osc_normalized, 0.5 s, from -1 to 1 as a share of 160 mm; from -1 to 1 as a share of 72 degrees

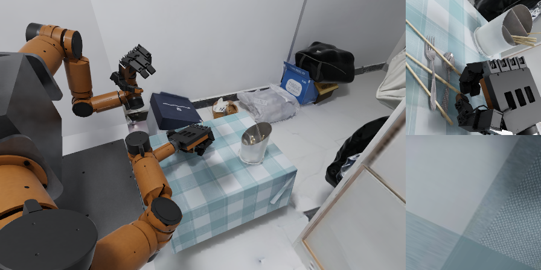R 494 -23 10, 11 -11 -99, -96 24 -14, 10, tips -95 -83 140, -82 -94 137, -53 -103 135, -37 -90 43, -19 -109 35. L 340 167 305, 29 -82 -50, 59 -26 77, 84, tips -95 67 155, -127 154 153, -103 174 151, -37 90 43, -19 109 35. Camera 223 -673 794, 30 65 -70, 91 -42 0

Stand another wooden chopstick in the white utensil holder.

[-0.007, -0.027, 0.009, 0.000, 0.000, 0.000, 0.89, 0.000, 0.000, 0.000, 0.000, 0.000, 0.000, 0.000, 0.000, 0.000, 0.000, 0.000, 0.000, 0.000, 0.000, 0.000, 0.000, 0.000, 0.000, 0.000, 0.000, 0.000, -0.11, 0.000, 0.000, 0.000, 0.000, 0.000, 0.000, 0.000, 0.000, 0.000, 0.000, 0.000, 0.000, 0.000, 0.000, 0.000]
